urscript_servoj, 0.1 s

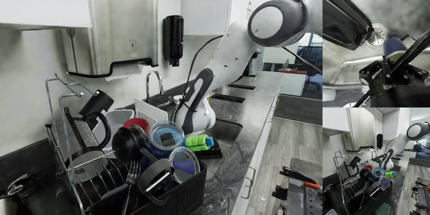R joints -11 57 1 -103 13 188 -11, 710 -148 90, 47 -10 -88, 25 97 2, 7. Camera 248 568 586, 54 -77 -35, -82 -58 0
servoj([-0.1906, 0.9988, 0.0235, -1.7901, 0.2330, 3.2820, -0.1947])
rq_move(234)

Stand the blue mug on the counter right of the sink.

servoj([-0.1969, 0.8935, 0.0252, -1.8980, 0.2386, 3.2823, -0.1966])
rq_move(255)
